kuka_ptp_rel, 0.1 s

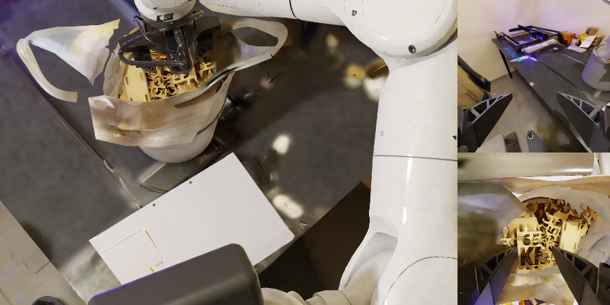R joints 21 -66 -37 -79 8 -39 62, 484 -110 237, 0 0 -100, 6 100 0, 58. L joints 116 -83 -126 -135 10 49 -55, 361 315 213, 80 -19 -57, -24 -97 -2, 90. Camera 0 -6 1106, 33 -14 -93, -35 -94 2

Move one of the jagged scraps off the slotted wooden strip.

R: PTP_REL {A1 0.21, A2 0.73, A3 -0.14, A4 -0.58, A5 -0.37, A6 -0.21, A7 -0.13}
R: GRIP(45.0)
